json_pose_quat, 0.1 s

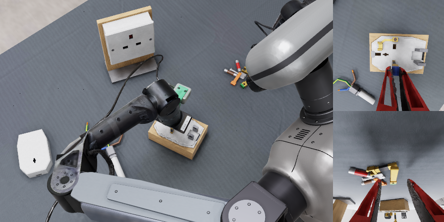R 332 -256 34, 5 40 -91, -99 13 1, 42. L 351 89 111, 9 -25 -96, -94 -33 0, 12. Camera -28 461 1132, 36 -33 -87, -68 -73 0
{"right": {"position": [0.332, -0.256, 0.034], "rotation": [0.153, -0.644, 0.737, 0.139], "gripper": 0.042}, "left": {"position": [0.351, 0.089, 0.111], "rotation": [0.077, 0.807, -0.575, 0.108], "gripper": 0.012}}

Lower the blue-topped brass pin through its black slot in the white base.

{"right": {"rotation": [0.154, -0.644, 0.737, 0.139]}, "left": {"position": [0.351, 0.088, 0.103], "rotation": [0.077, 0.807, -0.576, 0.106], "gripper": 0.000}}
